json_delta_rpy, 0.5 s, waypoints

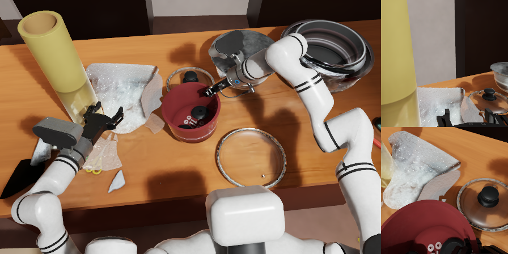R 517 28 146, 35 46 -81, 70 -71 -10, 12. L 432 317 183, 93 -27 -25, -29 -96 -4, 62. Camera -60 102 816, 55 -2 -83, -4 -100 0

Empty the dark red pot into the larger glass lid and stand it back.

{"right": {"position": {"x": 3.7, "y": 3.6, "z": 16.9}, "rotation": {"roll": 1.5, "pitch": -1.1, "yaw": 0.0}, "grip": 0.00}}
